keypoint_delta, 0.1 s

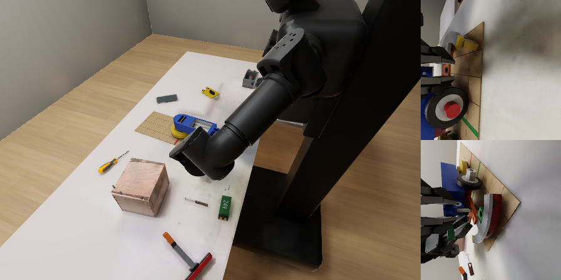R 95 743 782, -76 58 -30, 33 -5 -94, 23. L 19 797 712, 30 71 63, -91 3 40, 22. Camera 851, 0 73 68, 100 0 0

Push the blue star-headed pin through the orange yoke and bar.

R502506486503487469490491513 L500500500520499492480501509
